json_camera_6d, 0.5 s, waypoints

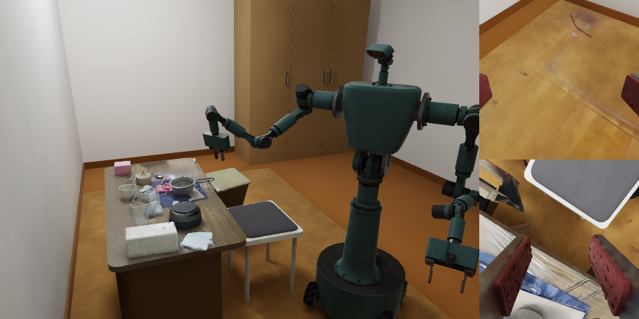R -109 -10 1970, 13 86 49, 79 21 -58, 36. L 687 414 1202, -43 79 -44, -83 -17 53, 86. Base. Head -45 39. Camera 822, 0 -94 -34
{"right": {"position": [-0.109, -0.010, 1.970], "rotation": [0.598, -0.462, 0.655, 0.791, 0.209, -0.575], "gripper": 0.036}, "left": {"position": [0.687, 0.414, 1.202], "rotation": [-0.343, -0.593, -0.728, -0.833, -0.166, 0.528], "gripper": 0.086}, "base": [0.000, 0.000, 0.000], "head": [-0.778, 0.679]}

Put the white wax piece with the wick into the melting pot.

{"right": {"position": [-0.109, -0.010, 1.970], "rotation": [0.597, -0.462, 0.656, 0.792, 0.208, -0.574], "gripper": 0.036}, "left": {"position": [0.687, 0.414, 1.202], "rotation": [-0.342, -0.595, -0.728, -0.833, -0.166, 0.527], "gripper": 0.086}, "base": [0.023, -0.005, 0.029], "head": [-0.777, 0.679]}
